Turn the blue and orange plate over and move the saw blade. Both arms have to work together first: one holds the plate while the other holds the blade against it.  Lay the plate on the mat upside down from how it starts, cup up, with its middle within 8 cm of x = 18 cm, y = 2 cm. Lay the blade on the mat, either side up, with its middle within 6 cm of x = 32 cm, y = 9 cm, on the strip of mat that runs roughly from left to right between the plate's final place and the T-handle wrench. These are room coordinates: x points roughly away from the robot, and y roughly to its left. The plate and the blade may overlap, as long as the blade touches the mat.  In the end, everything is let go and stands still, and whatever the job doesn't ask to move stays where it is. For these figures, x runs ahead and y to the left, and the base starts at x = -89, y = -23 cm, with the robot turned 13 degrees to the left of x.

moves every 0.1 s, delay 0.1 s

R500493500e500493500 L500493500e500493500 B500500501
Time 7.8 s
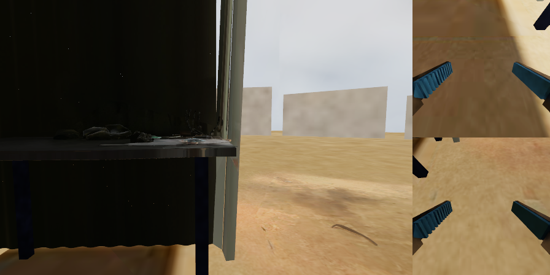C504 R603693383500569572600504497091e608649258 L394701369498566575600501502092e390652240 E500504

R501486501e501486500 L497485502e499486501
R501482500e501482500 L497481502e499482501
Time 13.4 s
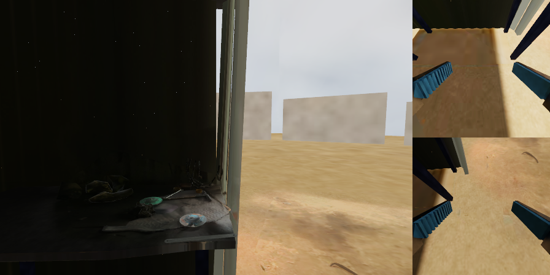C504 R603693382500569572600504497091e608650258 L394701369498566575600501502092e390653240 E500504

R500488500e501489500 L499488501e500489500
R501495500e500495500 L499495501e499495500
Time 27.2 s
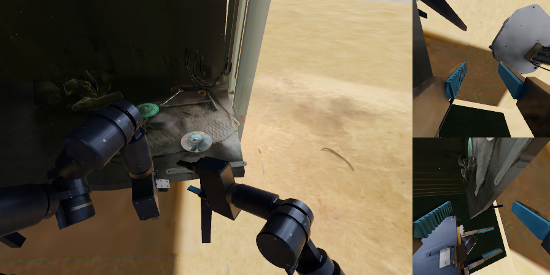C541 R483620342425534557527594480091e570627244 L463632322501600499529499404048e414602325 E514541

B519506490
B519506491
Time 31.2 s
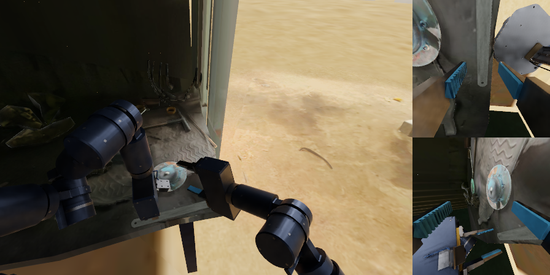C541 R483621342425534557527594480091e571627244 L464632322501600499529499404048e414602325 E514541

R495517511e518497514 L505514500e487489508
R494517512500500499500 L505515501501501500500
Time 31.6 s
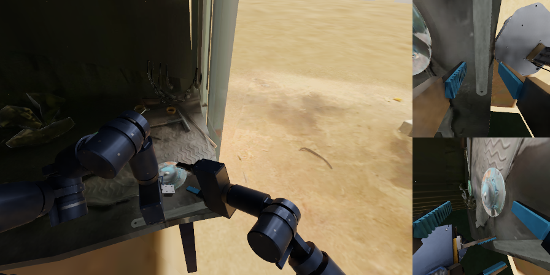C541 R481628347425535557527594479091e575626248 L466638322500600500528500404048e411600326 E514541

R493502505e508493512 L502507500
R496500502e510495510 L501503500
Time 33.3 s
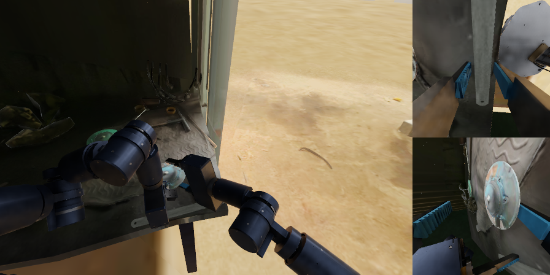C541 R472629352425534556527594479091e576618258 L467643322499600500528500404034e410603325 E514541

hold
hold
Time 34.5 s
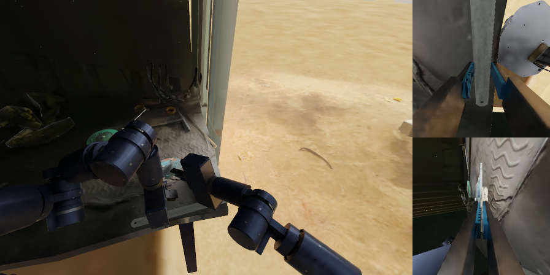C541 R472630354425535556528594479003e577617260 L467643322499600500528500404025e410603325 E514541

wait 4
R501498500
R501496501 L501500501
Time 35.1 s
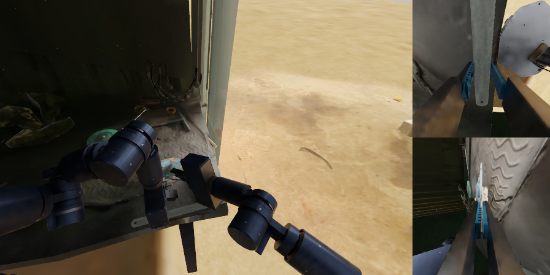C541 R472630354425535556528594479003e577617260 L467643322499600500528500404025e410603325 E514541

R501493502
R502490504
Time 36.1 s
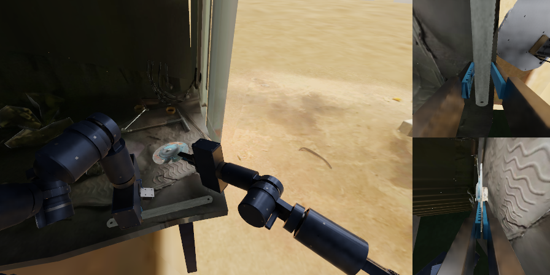C541 R478623367423524559519597485003e584609269 L451636319499600500525500403025e398600327 E514541

R503497508 L461470531501501500490
R502498505501500501498 L462471531500502500490
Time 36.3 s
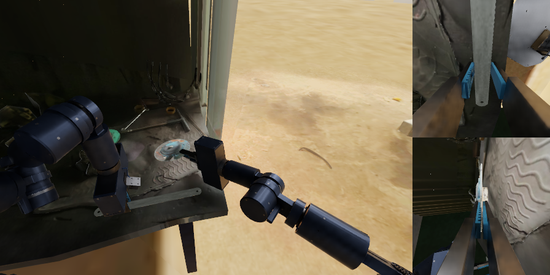C541 R479623369422523559518597486003e585606270 L442630325499600500523500403025e387592329 E514541

R501499502 L463472530e457460498
L462472530500501500490e457457495
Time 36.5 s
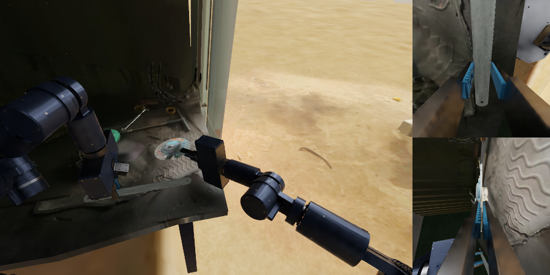C541 R479622370422522559517598487003e585605271 L436625330499600499522499402025e381588329 E514541

L471479539499502498490
L478489546496501497490
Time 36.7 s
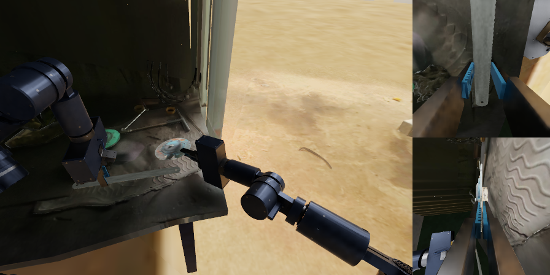C541 R479622370422522559517598487003e585605271 L427620337499600499520499402025e371578328 E514541

L491501548494499495490
L502511548493499494490
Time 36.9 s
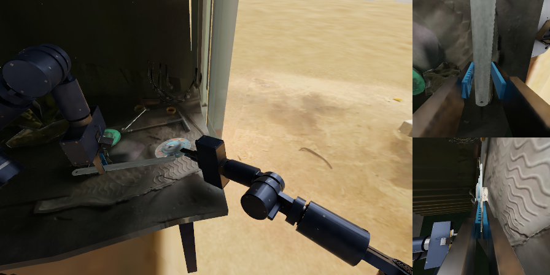C541 R479622370422522559517598487003e585605271 L422618349502600494518494402025e369576327 E514541

L504511540494500494490
L503508531496499495490
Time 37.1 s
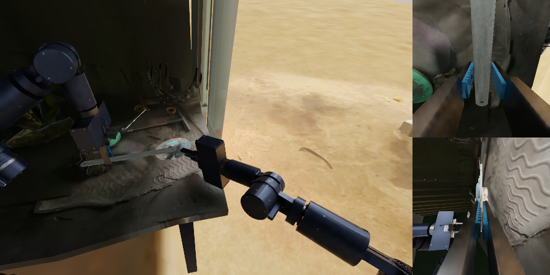C541 R479622370422522559517598487003e585605271 L423620359507599489518488402025e371576328 E514541

L503505521497499497490
L502503512
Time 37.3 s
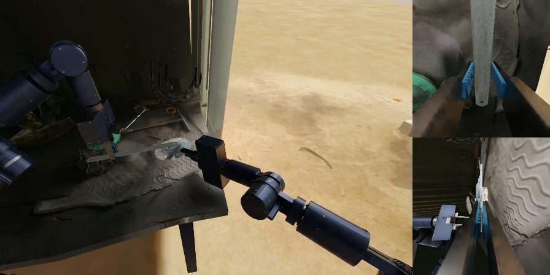C541 R479622370422522559517598487003e585605271 L423622365510599486518485403025e374575329 E514541

L501501506
L500499501
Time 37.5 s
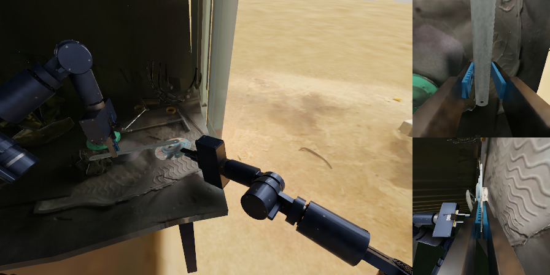C541 R479622370422522559517598487003e585605271 L424622367511598486519484403025e375574330 E514541

hold
hold
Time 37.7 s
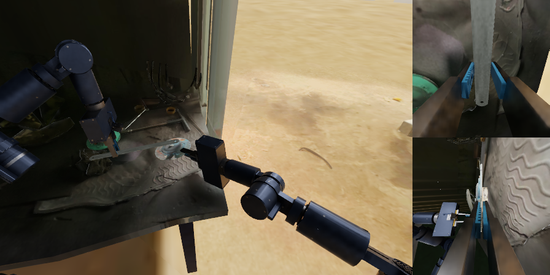C541 R479622370422522559517598487003e585605271 L424622367511598486519484403025e376574330 E514541

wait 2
L502503500
L503506499
L503510499
L503513499
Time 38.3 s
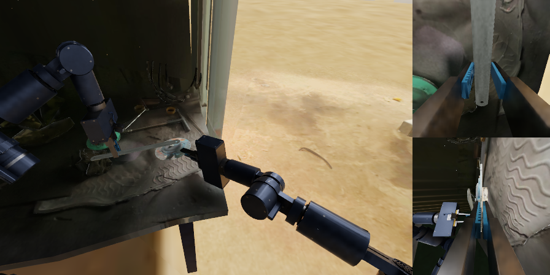C541 R479622370422522559517598487003e585605271 L424624367511598486518484403025e376575330 E514541

L506509499
L508504500e509509501
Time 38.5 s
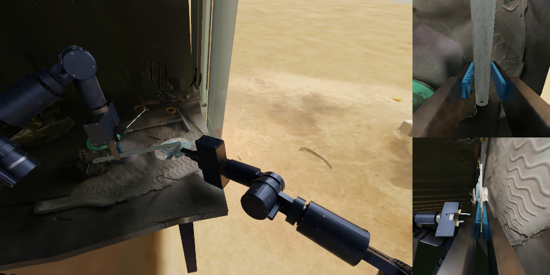C541 R479623370422522559518598487003e585605271 L425626367511598486518484403025e376577330 E514541

L509501501e511507502
L509500501
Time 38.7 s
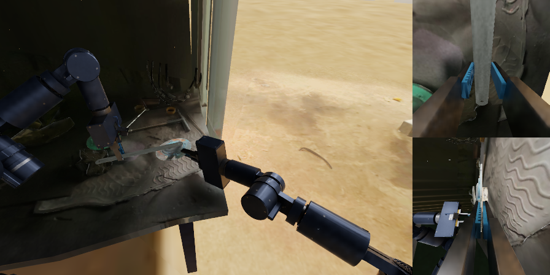C541 R479623370422522559518598487003e585605271 L427627367511598486518485403025e378578330 E514541

L509500502
L509500502
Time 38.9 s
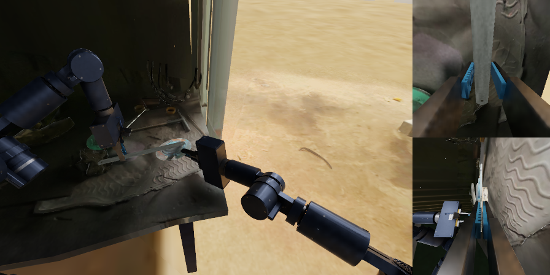C541 R479623370422522559518598487003e585605271 L429627367511598486518484403025e380579331 E514541

L509499502
L510499502
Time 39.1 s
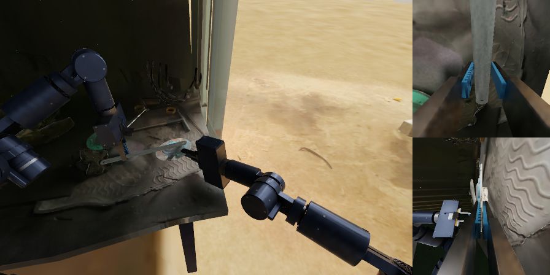C541 R479623370422522559518598487003e585605271 L430627367511598486518484403025e381579331 E514541

L510499502
L510499502e512504502
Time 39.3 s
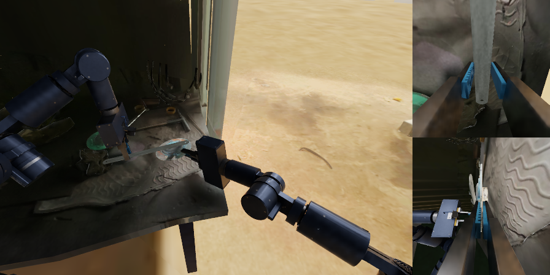C541 R479623370422522559518598487003e585605271 L432627368511598486518484403025e383578331 E514541

L509499501e512504502
L509500501
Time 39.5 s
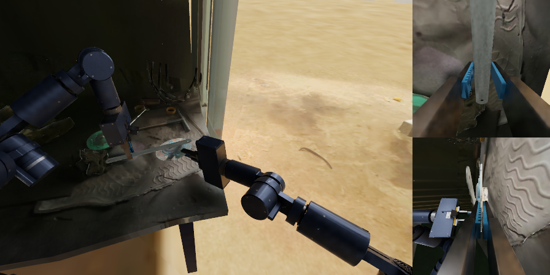C541 R479623370422522559518598487003e585605271 L435627369511598486518484403025e386579332 E514541

L509499502
L510499502
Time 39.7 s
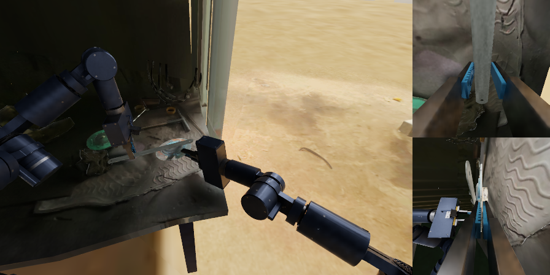C541 R479623370422522559518598487003e585605271 L436627369511598486518484403025e387579332 E514541

L508499501
L507499501
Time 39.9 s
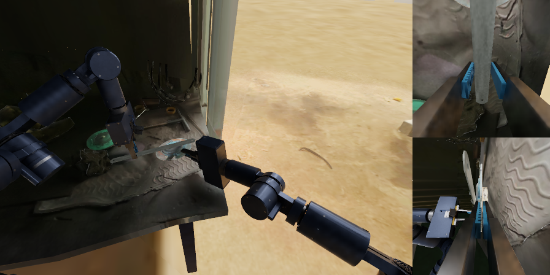C541 R479623370422522559518598487003e585605271 L439627369511598486518484403025e389578333 E514541

L504500501
Le504503500
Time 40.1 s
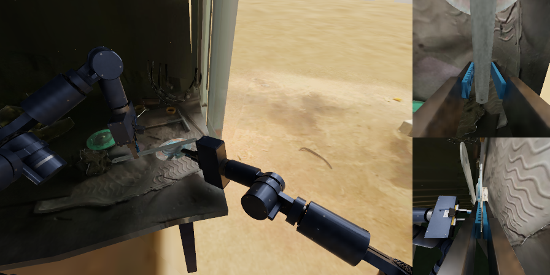C541 R479623370422522559518598487003e585605271 L440627369511598486518484403025e390578333 E514541

hold
hold
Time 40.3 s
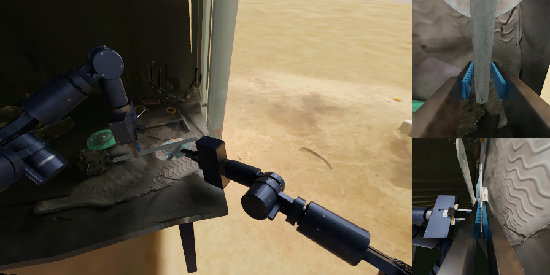C541 R479623370422522559518598487003e585605271 L440626370511598486518485403025e391578333 E514541

hold
hold
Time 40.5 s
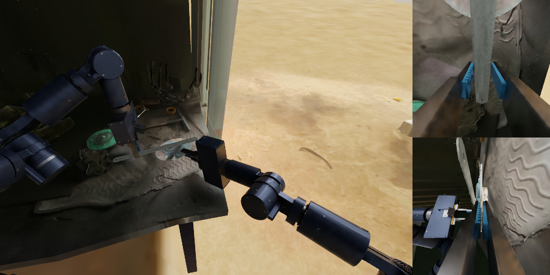C541 R479623370422522559518598487003e585605271 L440626370511598486518485403025e391579333 E514541

L501495503
L502491505
R500499500497501502498 L502487514504501502490
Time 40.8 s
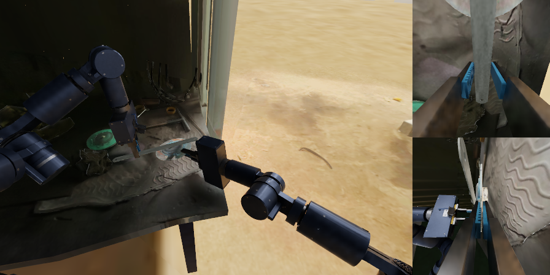C541 R479623370422522559518598487003e585605271 L440626370511598486519484403025e392578333 E514541

R500499500495502504498 L502485521507503503490
R499499500490503507498 L503489530512505505490
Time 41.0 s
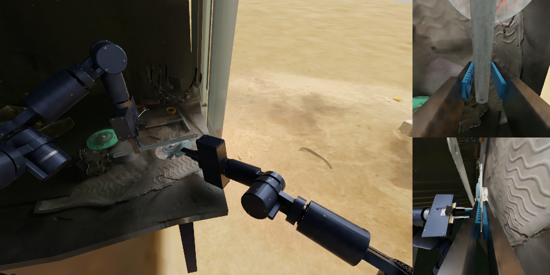C541 R479622370423522559516598484003e585606271 L441623374509599489517488402025e394575334 E514541

R499498500485505510498 L503494538517507507490
R499497501479507514498 L503496542519508507490e514503501
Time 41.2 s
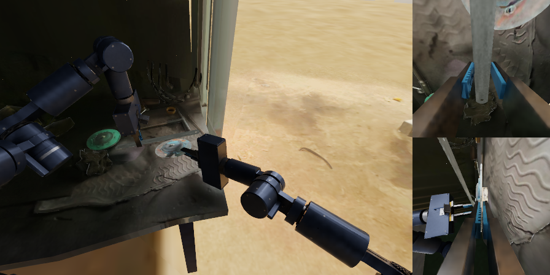C541 R479622370423522559511597478003e584606270 L441621379506600496515495401025e396572335 E514541

R498497500475508517498 L502496543520508508490e513509500
R498496500470510521498 L503504544520507508490
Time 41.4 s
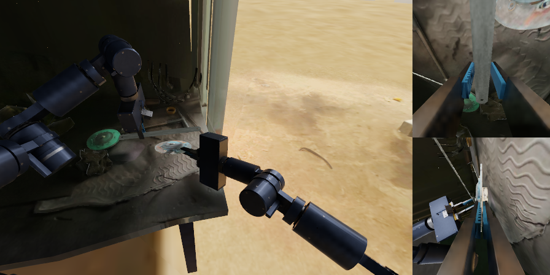C541 R479621371424524560495591458003e580608268 L441620390499599514507514401025e399573335 E514541

R498495500465511524498 L504512545519508508490
R497496500464512525498 L502526532512505505490
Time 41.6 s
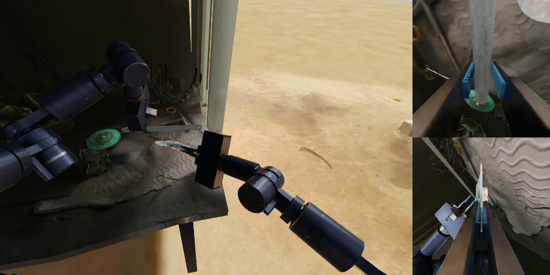C541 R479620371425526560476575438003e577609267 L443621400495595529500529404025e400575335 E514541

R497497500464512525498 L501537519506502502490e504526495
R498499500465513524498e493494502 L500533510e505523495
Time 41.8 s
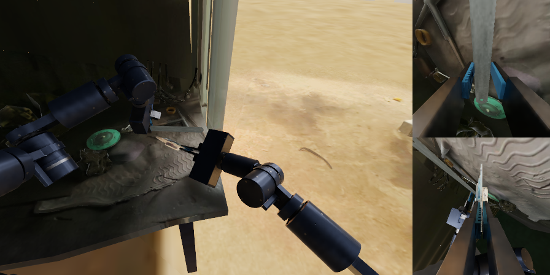C541 R479619371425529560457548423003e574609266 L443628406493593537496536407025e400579334 E514541

R498500500464514524498e495494502 L500525505
R500502501465514524498 L500517502
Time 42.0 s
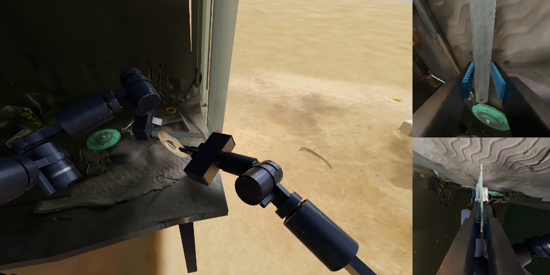C541 R478620371426531559442515420003e571608266 L443635408492593537495537407025e401584333 E514541

R499503500465515525498 L501513501
R499506500465516524498 L500509501
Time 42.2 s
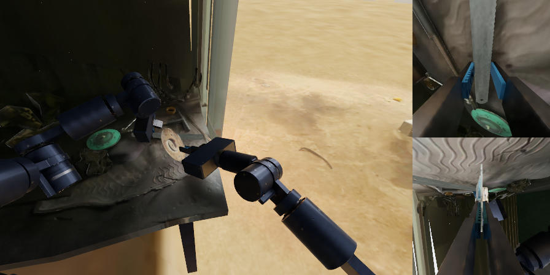C541 R478620371427534559433482428003e569607266 L443638408493592538495537407025e401585333 E514541

R499508500465516523498 L500508500
R500509500466517523498 L500504500
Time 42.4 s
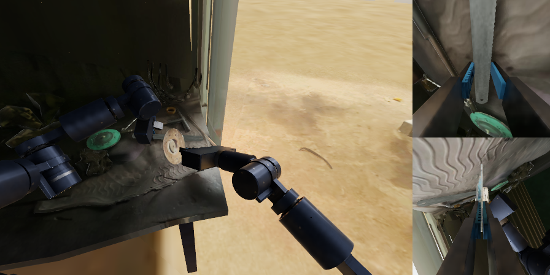C541 R478622371428537559431450447003e568606266 L443640408493592538495537407025e401586332 E514541

R500509499466517522498
R500509499468515520498
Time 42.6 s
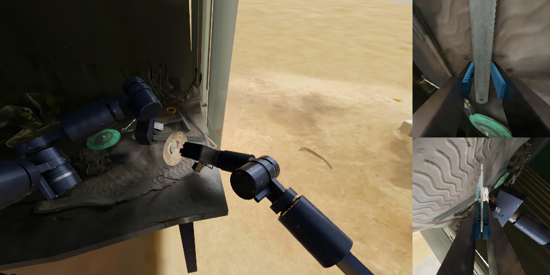C541 R478624371429540558437427473003e568605266 L443640408493592537495537407025e401586332 E514541

R500507500472513519498
R500507500478511515498 Le504504499
